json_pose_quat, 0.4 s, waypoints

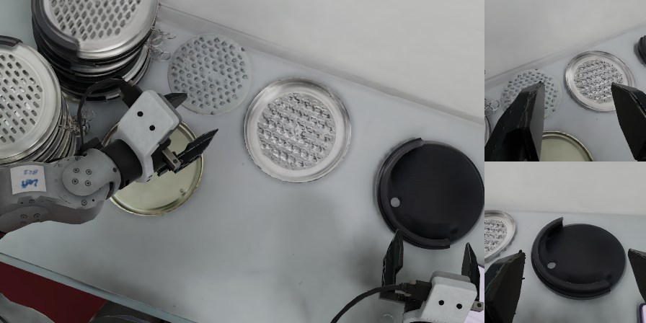R 295 -210 103, 92 25 -31, 25 -97 -4, 80. L 302 113 160, 81 -37 -46, -39 -92 5, 52. Camera 147 -23 991, 16 8 -98, 43 -90 0
{"right": {"position": [0.295, -0.210, 0.103], "rotation": [0.091, -0.803, -0.092, -0.581], "gripper": 0.080}, "left": {"position": [0.302, 0.113, 0.160], "rotation": [0.123, 0.840, -0.159, 0.504], "gripper": 0.052}}

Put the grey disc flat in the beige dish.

{"left": {"position": [0.352, 0.139, 0.111], "rotation": [0.017, 0.893, -0.011, 0.450], "gripper": 0.051}}
